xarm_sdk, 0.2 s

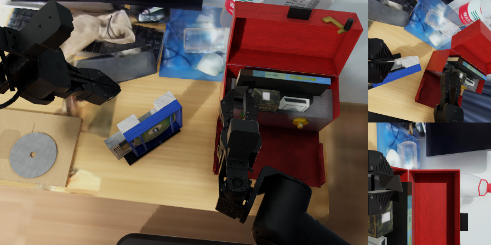R 468 -44 148, 93 -1 -37, -1 -100 -1, 26. L 399 215 273, 24 -51 -83, -91 -43 0, 2. Camera 155 49 835, 33 4 -94, 11 -99 0
right.set_servo_cartesian([468.4, -43.7, 147.8, -178.8, -68.1, -1.8])
right.set_gripper_position(204)
left.set_servo_cartesian([399.4, 215.1, 273.4, 179.9, -34.2, -64.8])
left.set_gripper_position(14)

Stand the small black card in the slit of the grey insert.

right.set_servo_cartesian([465.3, -45.1, 139.8, -177.8, -68.0, -2.6])
right.set_gripper_position(171)
left.set_servo_cartesian([399.7, 215.2, 273.4, 179.8, -34.1, -64.8])
left.set_gripper_position(12)
